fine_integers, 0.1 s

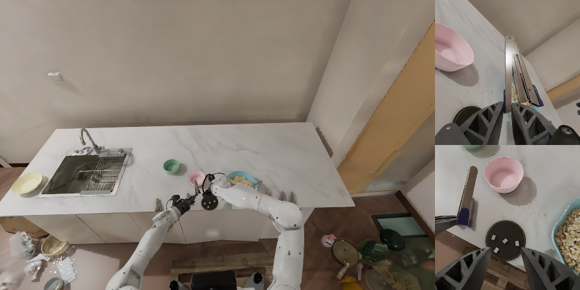R 586 -11 198, 47 20 -86, 39 -92 0, 31. L 600 85 133, 72 -66 -22, -29 -58 76, 7. Camera -65 -10 1250, 69 -4 -72, -8 -100 -2
58556,-1094,19803,-28715,-5848,-7887,3089,59963,8505,13291,19215,1539,10463,733

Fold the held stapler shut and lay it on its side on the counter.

58694,-1133,20023,-28739,-5891,-7955,3100,59954,11504,13116,20530,914,10298,0
